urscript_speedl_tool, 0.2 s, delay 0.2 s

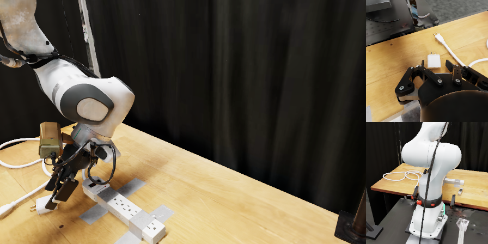R -348 426 451, -58 75 -32, -48 0 88, 72. Camera 456, -1 43 90, 100 1 0

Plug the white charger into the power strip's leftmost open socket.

speedl(in_tool([-0.003, -0.002, 0.016, 0.00, 0.00, 0.00]), a=5)
rq_move(50)
